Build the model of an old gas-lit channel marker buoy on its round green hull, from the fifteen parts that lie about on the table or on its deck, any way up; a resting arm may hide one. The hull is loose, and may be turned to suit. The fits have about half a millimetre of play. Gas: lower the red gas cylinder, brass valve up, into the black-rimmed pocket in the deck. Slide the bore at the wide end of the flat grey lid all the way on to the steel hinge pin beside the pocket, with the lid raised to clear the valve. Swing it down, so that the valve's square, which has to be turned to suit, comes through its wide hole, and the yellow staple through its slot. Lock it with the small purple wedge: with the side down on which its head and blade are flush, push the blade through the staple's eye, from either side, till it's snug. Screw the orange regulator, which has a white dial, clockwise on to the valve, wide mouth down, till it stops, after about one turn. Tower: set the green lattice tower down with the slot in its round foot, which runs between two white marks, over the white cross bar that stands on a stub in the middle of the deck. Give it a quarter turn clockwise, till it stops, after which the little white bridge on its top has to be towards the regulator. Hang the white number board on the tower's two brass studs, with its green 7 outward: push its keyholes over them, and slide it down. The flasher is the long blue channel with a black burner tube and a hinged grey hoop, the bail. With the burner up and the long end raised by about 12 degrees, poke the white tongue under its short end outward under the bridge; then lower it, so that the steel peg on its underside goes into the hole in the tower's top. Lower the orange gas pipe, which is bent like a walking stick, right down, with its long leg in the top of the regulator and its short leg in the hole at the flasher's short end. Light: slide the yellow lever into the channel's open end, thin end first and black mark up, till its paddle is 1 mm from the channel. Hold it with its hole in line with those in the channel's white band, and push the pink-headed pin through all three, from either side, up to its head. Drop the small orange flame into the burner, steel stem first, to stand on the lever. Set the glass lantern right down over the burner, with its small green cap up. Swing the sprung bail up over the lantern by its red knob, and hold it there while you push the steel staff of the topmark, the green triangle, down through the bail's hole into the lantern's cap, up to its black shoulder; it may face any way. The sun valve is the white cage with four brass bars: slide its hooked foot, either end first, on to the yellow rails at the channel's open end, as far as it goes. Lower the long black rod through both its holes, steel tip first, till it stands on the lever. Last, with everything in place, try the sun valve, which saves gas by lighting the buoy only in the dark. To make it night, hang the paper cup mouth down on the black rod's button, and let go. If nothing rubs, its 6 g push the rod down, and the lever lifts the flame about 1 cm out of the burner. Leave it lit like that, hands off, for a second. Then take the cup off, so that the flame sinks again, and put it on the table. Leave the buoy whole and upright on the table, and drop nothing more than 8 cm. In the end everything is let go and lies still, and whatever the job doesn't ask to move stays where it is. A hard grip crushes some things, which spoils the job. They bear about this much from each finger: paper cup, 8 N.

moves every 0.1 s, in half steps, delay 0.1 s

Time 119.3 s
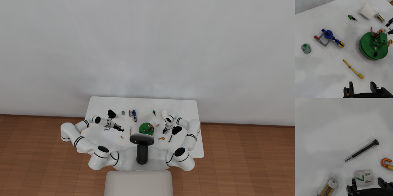C560 R545866365500600500421500439057e578756333 L442836362544589509567474430045e376733319

hold
R500510500
R500518502
R498518498
R498516498
R498516498
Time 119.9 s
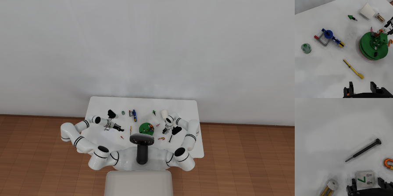C560 R545868365500600500421500439057e577757333 L442836362544589509567474430045e376733319

R500510500
R500508498
R500512498
R500512498
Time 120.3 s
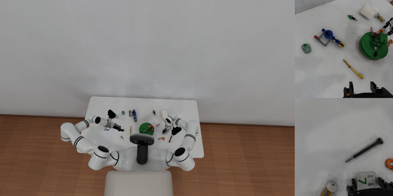C560 R545871365500600500421500439057e576759333 L442836361544589509567474430045e376733319

R500506498498502498476
R500502498498502498476
R498498498500500500485
R498498498500500500489
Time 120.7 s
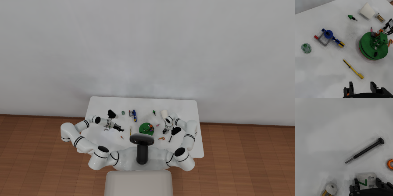C560 R545872365501600500421500439044e575760333 L442836361544589509567474430045e376733319

R500500500500500500489
R502500500500500500489
hold
hold
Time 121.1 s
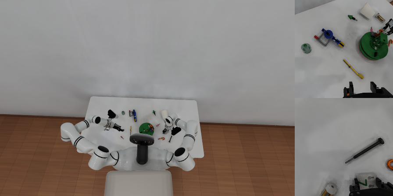C560 R545872365501600500421500439044e575759333 L442836361544589509567474430045e376734318

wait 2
R496470501 L522486497509508491507
R494440501498502502490 L545472493517514481507
R476436504499504506490 L547474491517512479500
R462444502497508509490 L537480490516510483500
R451450497498508510490 L535480491512508484500
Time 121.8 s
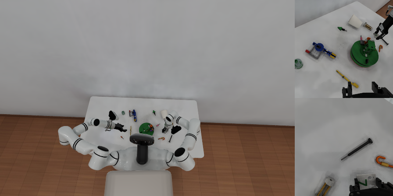C560 R541862364497600498419497442044e578754334 L450831361555582515557476421051e374736313

R449452500498508510490 L537478492512508484500
R447454498496508513490 L537480492514508484500
R445456500496508513490 L539480490514508486500
R449456498496508511490 L539480490514508486500
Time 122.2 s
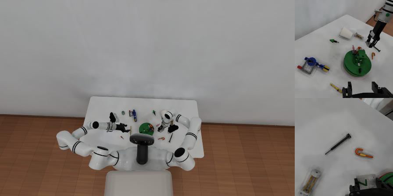C560 R530852364488599496416487448044e578750336 L457827359565574519549479415051e372741307

R445454496496508511490e493498505 L540478494518510483500
R447454496496508511490e493500505 L537480492516506483500
R446458492494508511490 L539482488514506484500
R443456495494508513490 L539478492516506485500
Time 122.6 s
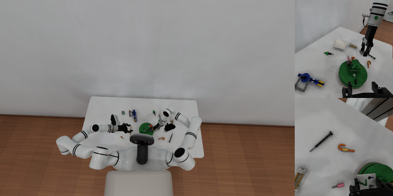C560 R519843363479598493413478455044e576749337 L465822358574563523541486410051e372748301

R443456497494508513490 L539478490514506486500
R445458494494508511490 L539476492516506485500
R445456494494508511490 L539478492516506483500
R449460496494506511490 L537480490514506486500
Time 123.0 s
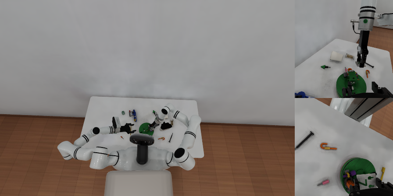C560 R507834362470595490413468463044e574747338 L472817357581553527535494407051e373755296

R469476497497502507490 L523488494507502491500
R475480498497504505490 L524496500505502493500
R471478498497504505490 L527500504505502495500
R471478498497502507490 L527502502
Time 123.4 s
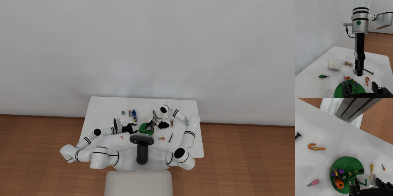C560 R500828361465593488413463467044e572746340 L478816356584546528533498406051e376761293

R480482499497502505490 L521500505504502497500
R484486500498504502490 L517498506
R484488500498502502490 L515500504502500498500
R486490498499500504490 L512500502
